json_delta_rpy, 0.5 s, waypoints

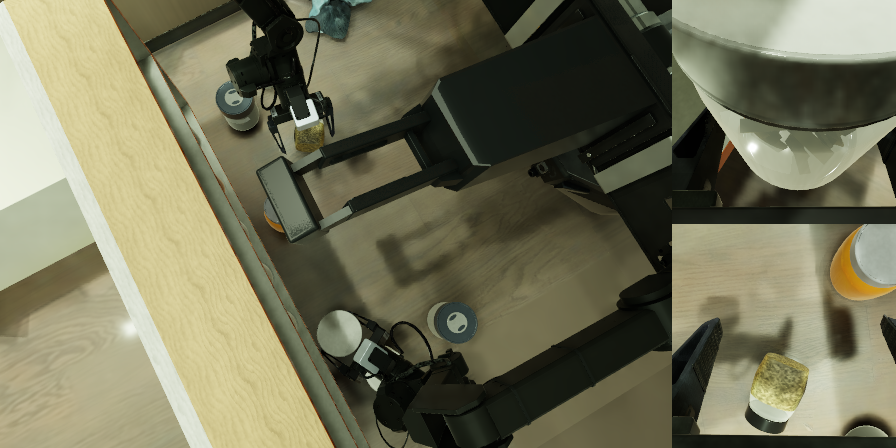R 285 -202 216, 8 59 -80, 99 -14 -1, 100. L 406 177 185, 48 -79 -38, -87 -49 -8, 82. Camera 382 118 1055, -8 -16 -98, -89 46 0

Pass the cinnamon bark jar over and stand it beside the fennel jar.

{"right": {"position": {"x": -8.3, "y": -155.1, "z": -38.7}, "rotation": {"roll": -2.8, "pitch": -0.7, "yaw": -8.7}, "grip": 1.00}, "left": {"position": {"x": 83.2, "y": 42.5, "z": -18.5}, "rotation": {"roll": -3.2, "pitch": 2.0, "yaw": 15.1}, "grip": 0.59}}
